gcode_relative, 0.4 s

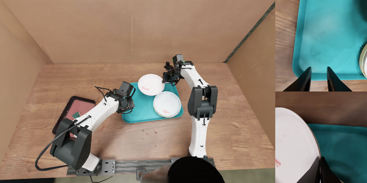R 511 -163 79, 19 39 -90, 15 -92 -36, 3. L 319 80 102, 26 -17 -95, 29 -92 25, 26. Camera -1 37 847, 50 -2 -87, -3 -100 1

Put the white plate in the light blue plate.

T1 G91 G1 X-44.8 Y-35.7 Z-8.1 A-0.1 B0.3 C3.1 S0.0
T2 G91 G1 X-8.6 Y54.6 Z0.5 A2.6 B0.5 C4.6 S40.8
